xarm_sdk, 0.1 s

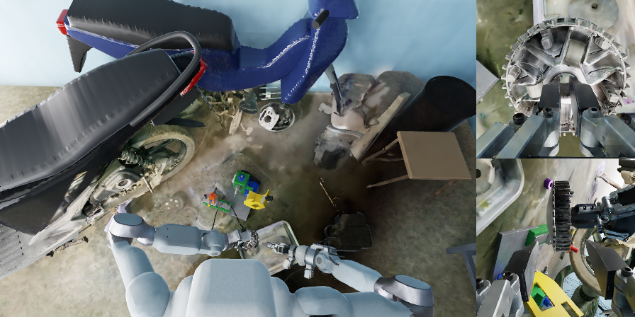R 260 -150 210, 30 83 -48, -20 54 81, 46. L 286 -67 164, 20 -53 -82, -94 -34 -1, 9. Camera 58 -6 1557, 44 0 -90, 2 -100 1
right.set_servo_cartesian([260.2, -150.0, 209.6, 120.4, 19.3, 170.9])
right.set_gripper_position(383)
left.set_servo_cartesian([286.5, -66.6, 163.7, -179.6, -34.6, -70.2])
left.set_gripper_position(74)

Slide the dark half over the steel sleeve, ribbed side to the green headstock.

right.set_servo_cartesian([260.0, -149.7, 209.6, 120.4, 19.3, 170.9])
right.set_gripper_position(390)
left.set_servo_cartesian([288.0, -68.7, 166.0, -179.7, -35.0, -70.2])
left.set_gripper_position(184)
